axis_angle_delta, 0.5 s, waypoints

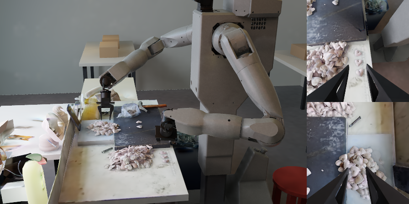R 611 -113 75, 2 47 -88, 100 1 3, 43. L 316 200 72, -1 -59 -81, -100 7 -4, 45. Camera 534 1803 865, -9 -93 -34, -99 10 0

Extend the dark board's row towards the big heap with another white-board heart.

right position: 0.1 2.2 -4.0; rotation: -0.53 -0.35 -0.77 0.2; gripper: 4.5
left position: -0.1 -0.1 0.1; rotation: -0.46 0.82 0.34 0.2; gripper: 4.6
